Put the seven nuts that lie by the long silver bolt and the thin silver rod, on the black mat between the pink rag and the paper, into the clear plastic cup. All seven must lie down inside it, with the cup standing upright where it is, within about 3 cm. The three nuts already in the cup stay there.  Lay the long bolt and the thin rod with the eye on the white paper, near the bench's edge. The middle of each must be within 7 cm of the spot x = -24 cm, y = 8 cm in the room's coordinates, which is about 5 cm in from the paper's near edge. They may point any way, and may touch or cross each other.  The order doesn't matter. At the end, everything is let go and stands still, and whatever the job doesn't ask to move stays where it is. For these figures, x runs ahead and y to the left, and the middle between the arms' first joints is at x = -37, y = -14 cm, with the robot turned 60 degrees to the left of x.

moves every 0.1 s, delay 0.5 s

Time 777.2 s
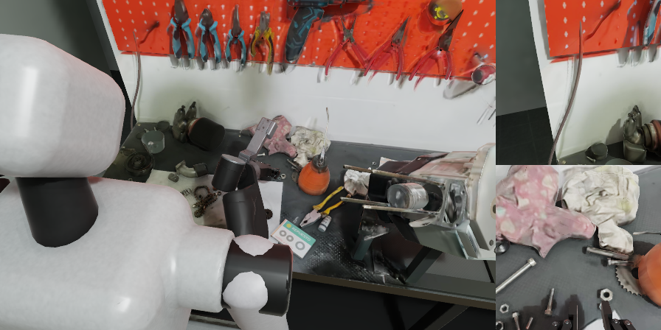C546 R521678416544565562582500443024e509665303 L387636431538527588591502460070e375662305

hold
hold
hold
hold
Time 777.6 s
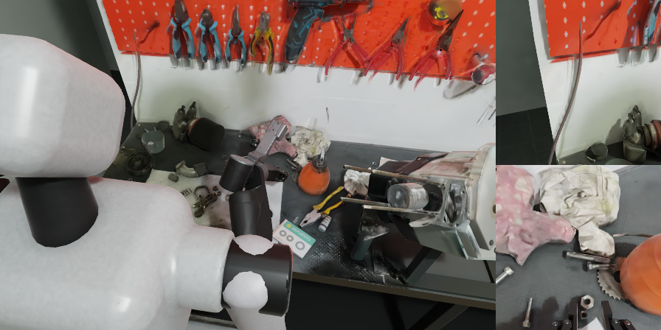C546 R526679415546565560580500439024e508665302 L387636431538527588591502460070e375662305

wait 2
R504505505499500500500
R507510508498500501500
R508509509
R506507507499500500500
R504507505e496500504
R504507503499500501500e495500502
R502508502
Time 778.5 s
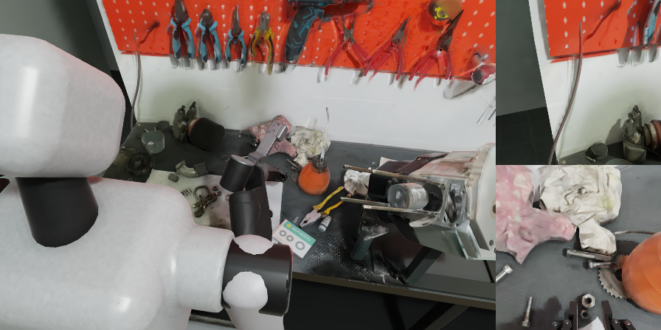C546 R526681416545567559580500439024e508665302 L387636431538527588591502460070e375662305

R502507502
R502505503
R502504502
R501503501
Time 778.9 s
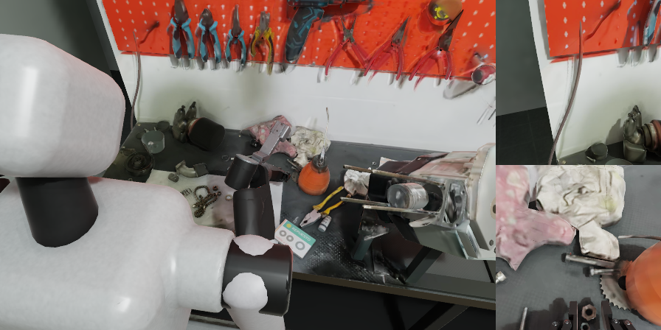C546 R528684418545567559580500439024e508664304 L387636431538527588591502460070e375662305

hold
hold
R501500500499500499476
R501500500499500499476
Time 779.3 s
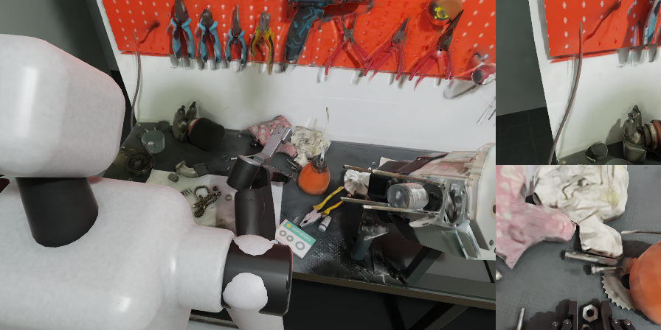C546 R528687419544569558579501439024e508664304 L387636431538527588591502460070e375662305

R500499501500500500486
R500499501500500500486
R500499501500500500486
hold
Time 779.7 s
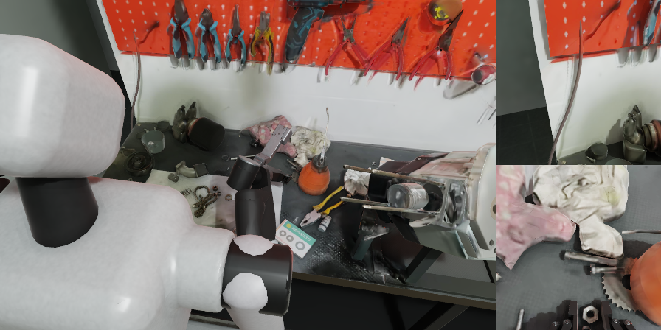C546 R529687419544569558579500439019e508664304 L387636431538527588591502460070e375662305

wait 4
R499491499501499500490
R498483498501498499490
R485472499502494498490
R471466500503490498490
R452476504503485500490
R442489506501483500490
R436496506500482500490
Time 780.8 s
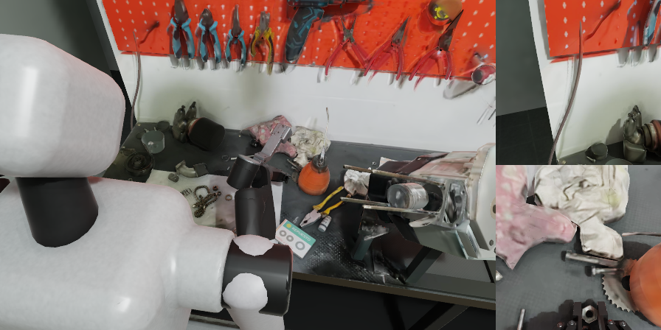C546 R528685419544568558580500440015e508664305 L387636431538527588591502460070e375662305

R436495507501482500490
R437494508501482500490
R437494508501481500490
R437495508501481500490
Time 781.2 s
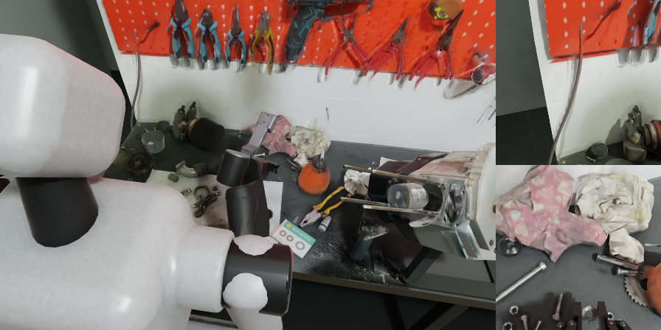C546 R515675420536566566588499453015e507664305 L387636431538527588591502460070e375662305

R438495508500482500490
R438496511500481500490
R438495514501480500490e512489533
R442496517501480499490e518485539
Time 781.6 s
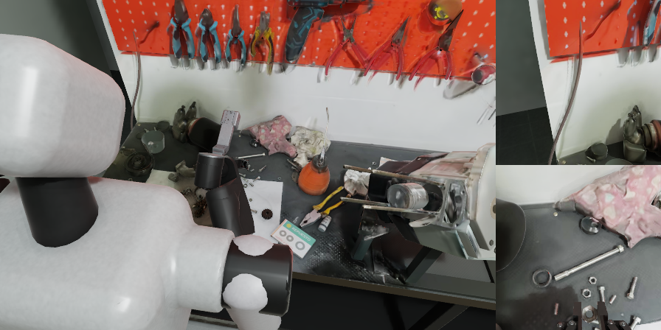C546 R490674422518566573597500477015e506664307 L387636431538527588591502460070e375662305

R447496521502480498490
R450497524502480499490
R454499526501480499490
R461499527501482498490e513467545
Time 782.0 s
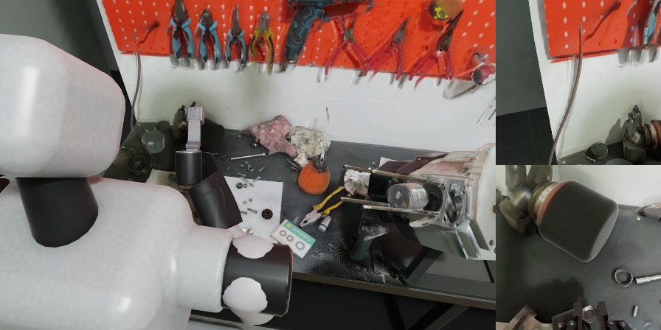C546 R464673425496566575600501504015e505662315 L387636431538527588591502460070e375662305

R466499528502483498490e510464543
R479499522502488498490
R489499516501493498490
R493499507501496499490
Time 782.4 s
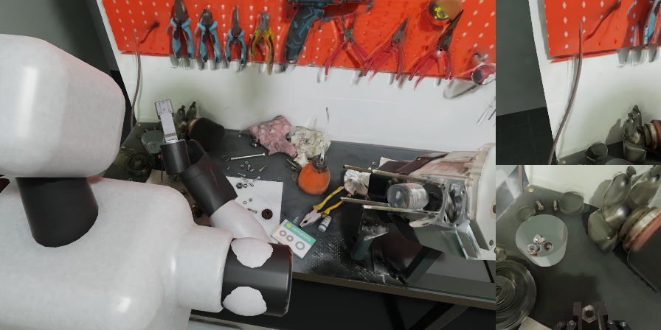C546 R440672432474565571594502533015e510655330 L387636431538527588591502460070e375662305

R498499503
hold
hold
hold
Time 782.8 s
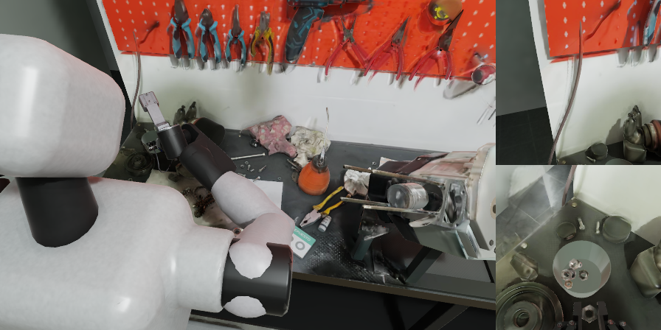C546 R427673441460565565585501552015e512644344 L387636431538527588591502460070e375662305

R497501507
R493501513500499500490
R486502523500497500490
R482505530500495500490
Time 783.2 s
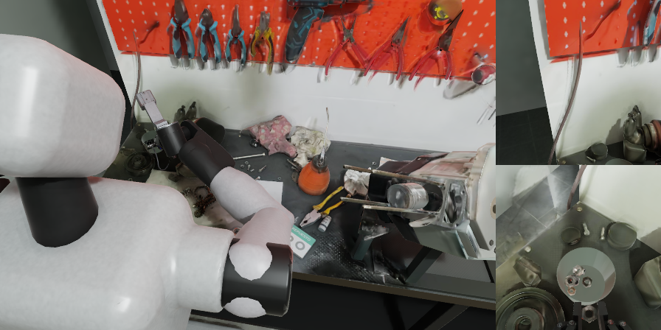C546 R426672442459564564584500554015e512642346 L387636431538527588591502460070e375662305

R487511525500497499490
R492516516
R495513505
R498506501
R499501500501500500514e503496503
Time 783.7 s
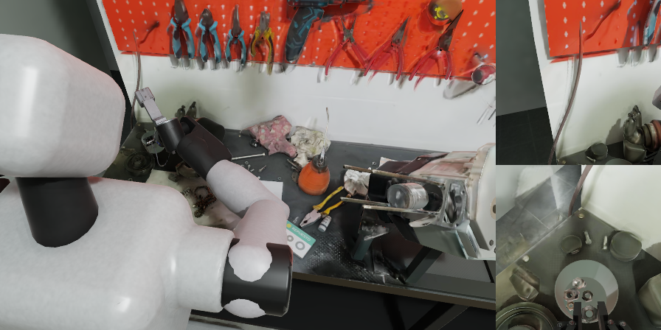C546 R422674448456565563582501557015e508638349 L387636431538527588591502460070e375662305

R499500500500500500506e504496503
hold
hold
hold
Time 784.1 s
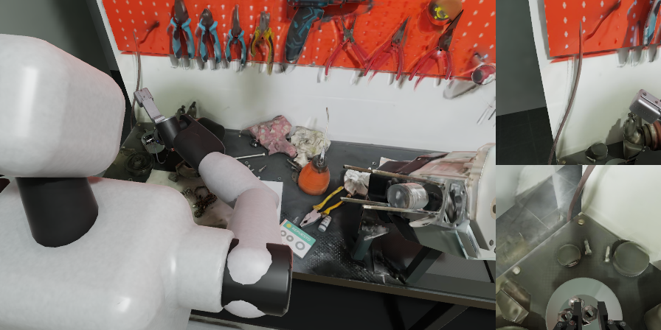C546 R420679454456565562582500558015e503634353 L387636431538527588591502460070e375662305

hold
hold
hold
hold
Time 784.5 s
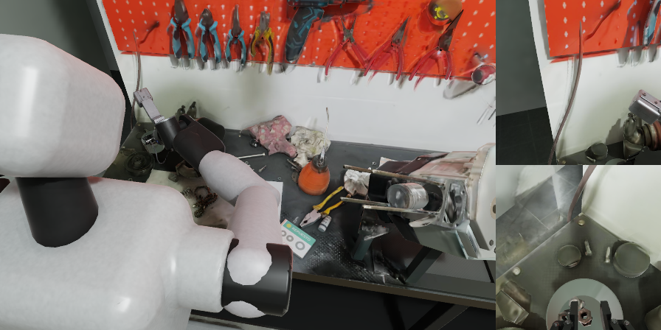C546 R419679454456565562582500558021e504633354 L387636431538527588591502460070e375662305

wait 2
R502492497
R503483494
R514480479501506501500
R523481464501511501500
R534493455500513501500
R542498456500515501500
R551504460499515501500
R552505462499514502500e524525459
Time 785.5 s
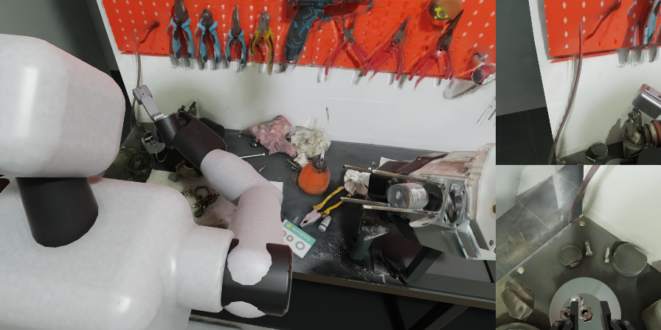C546 R421674452458565563583499556021e506635352 L387636431538527588591502460070e375662305

R557507469499513501500e528517461
R558507472499512500500
R561508477499511500500
R561509479499510500500
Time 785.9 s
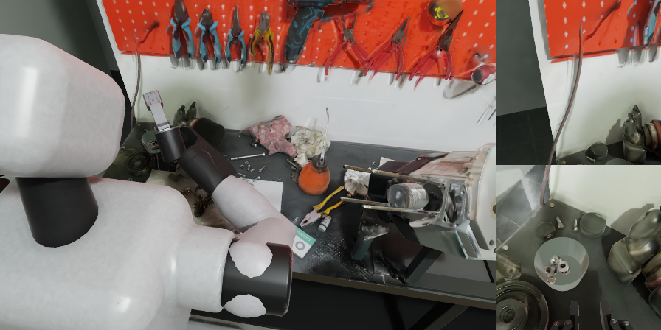C546 R437670437471564571592499538021e515647339 L387636431538527588591502460070e375662305

R564510483499509499500
R563510484499508499500
R564510485499509499500
R564510485498509500500
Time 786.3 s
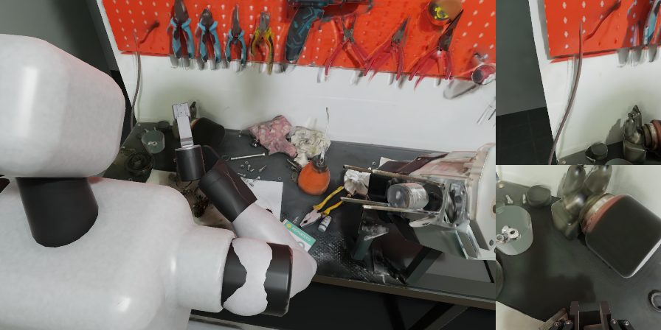C546 R459671426484564575598500521021e525654324 L387636431538527588591502460070e375662305

R564510485498508500500
R566509485499508499500
R562509485499508499500
R558509486499507499500e517486470
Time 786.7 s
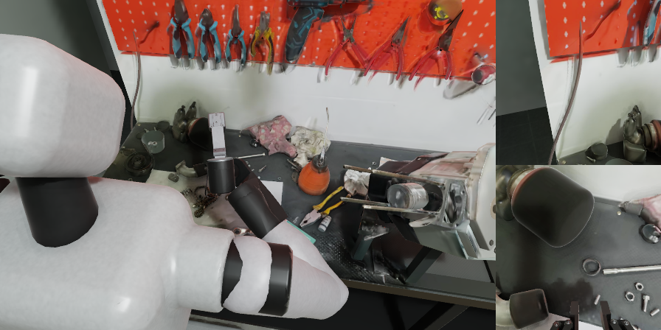C546 R484674420493565576600500509021e538653311 L387636431538527588591502460070e375662305

R541507489499505499500e509491478
R528506491498504499500
R512504495
R506502499
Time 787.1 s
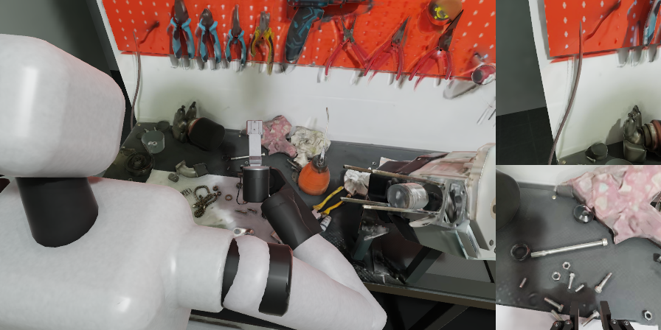C546 R509677416501566575600501498021e550647300 L387636431538527588591502460070e375662305

R501502499
hold
hold
hold
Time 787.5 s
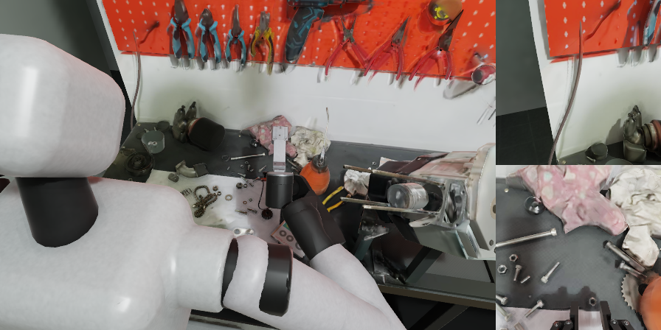C546 R523679413506567574600500492021e555644292 L387636431538527588591502460070e375662305

R501506505
R501510510498501500500
R500510511
R499507509
R499508506
R498508504499500501500
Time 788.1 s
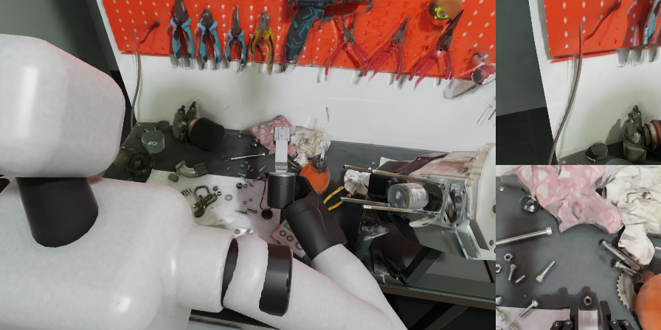C546 R524680413507567574600500491021e555643292 L387636431538527588591502460070e375662305

R498507504
R499507504
R499506503
R499505502
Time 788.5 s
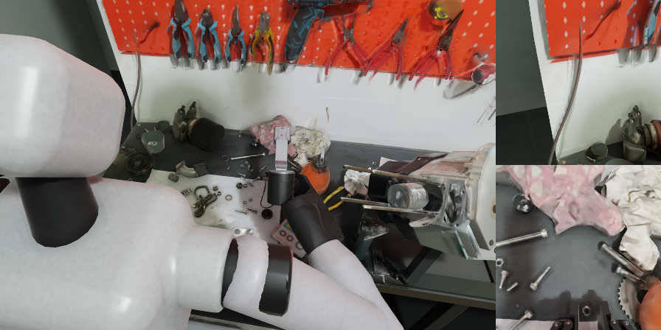C546 R525684416508569572600499490021e553645295 L387636431538527588591502460070e375662305

R498503501
R498502500
R498501500
R498501500499500500479
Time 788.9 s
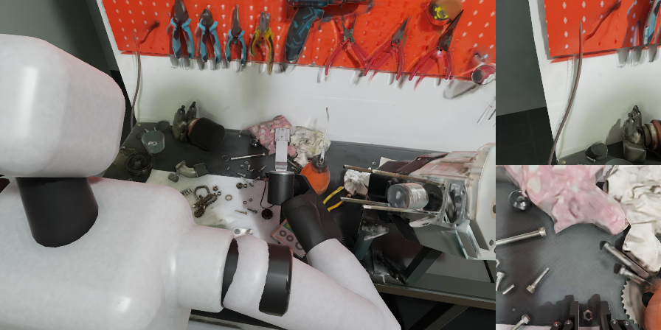C546 R525686417507569572600500490021e553645296 L387636431538527588591502460070e375662305

R498501500499500500479
R499500501500500500489
R500500501500500500493
R499500500500500500493
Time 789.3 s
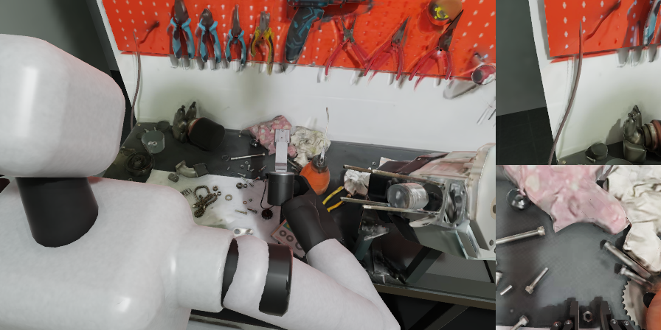C546 R525687418507569572600500490021e552646296 L387636431538527588591502460070e375662305

R499500500500500500493
hold
hold
hold
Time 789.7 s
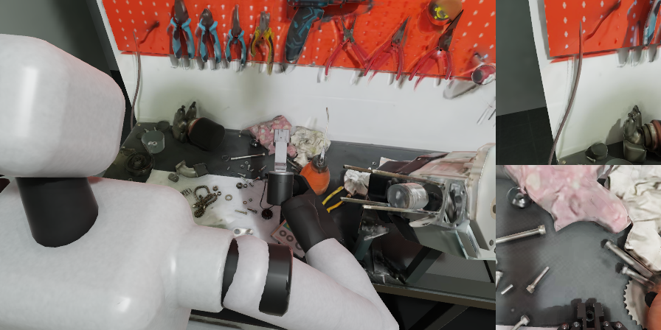C546 R525688418507570571600500490007e552646297 L387636431538527588591502460070e375662305

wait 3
R499490499501500500493
R499481498
R485470500503497500493
R470465502504495499493
R450474506503492500493
R438487510502489501493
R433493511502488501493
R434493512501489500493
R434493511501489500493
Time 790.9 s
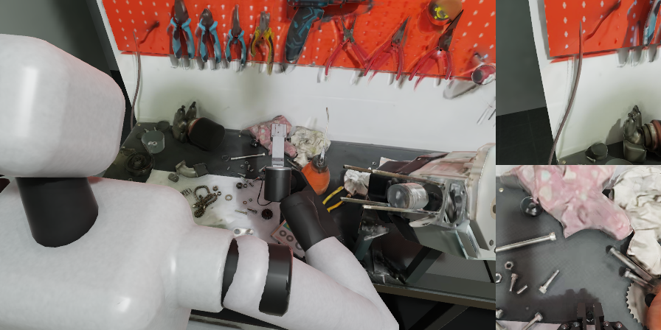C546 R521680417506568573600499492008e551646298 L387636431538527588591502460070e375662305

R434492512501489501493
R435494512501489501493
R435494514501488501493
R435495517501487500493
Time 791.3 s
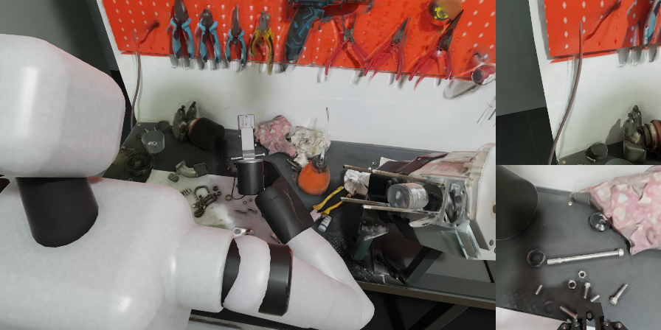C546 R497675420496567574600499506008e544651306 L387636431538527588591502460070e375662305

R437495520501488500493
R438496524501487500493
R440497527501487500493
R447498530501488500493
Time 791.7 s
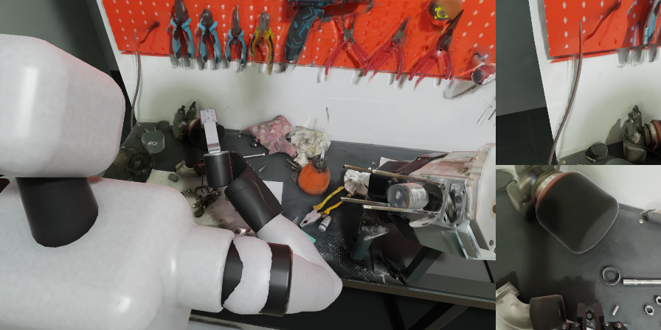C546 R471673423484566573598500522008e533653318 L387636431538527588591502460070e375662305

R450499531501488500493
R467499525501491499493
R479498518501494499493
R491499510
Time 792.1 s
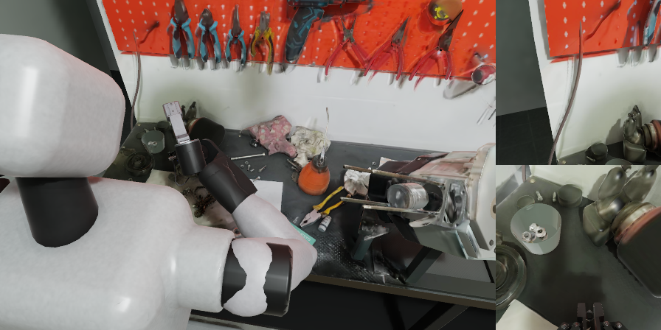C546 R445672431470565569592500539008e523650332 L387636431538527588591502460070e375662305

R497499504
hold
hold
hold
